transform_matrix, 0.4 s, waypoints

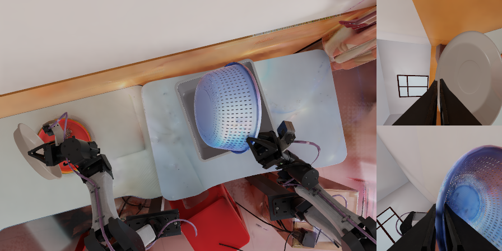R 323 -39 410, 54 74 40, 69 -11 -71, 12. L 351 606 273, 8 99 -10, 12 -11 -99, 3. Camera 395 166 1109, -2 -6 -100, -12 -99 6
right matrix: 0.483 0.690 0.539 0.323 -0.663 -0.115 0.740 -0.039 0.572 -0.715 0.402 0.410; gripper: 0.012
left matrix: 0.990 0.116 0.081 0.351 -0.068 -0.113 0.991 0.606 0.124 -0.987 -0.104 0.273; gripper: 0.003

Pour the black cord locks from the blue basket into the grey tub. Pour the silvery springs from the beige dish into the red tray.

right matrix: 0.483 0.686 0.544 0.323 -0.664 -0.118 0.739 -0.039 0.571 -0.718 0.398 0.409; gripper: 0.000
left matrix: 0.987 0.141 0.074 0.350 -0.060 -0.103 0.993 0.606 0.147 -0.985 -0.094 0.274; gripper: 0.000
